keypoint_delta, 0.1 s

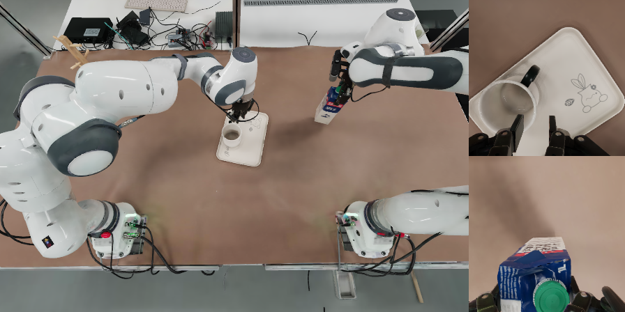R 435 709 535, 1 100 1, 29 -1 96, 69. L 22 781 473, -2 100 0, 76 1 65, 30. Camera 934, -1 94 35, 100 1 0

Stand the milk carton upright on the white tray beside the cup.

R454489485509499536487501461 L475470482496501495496498495
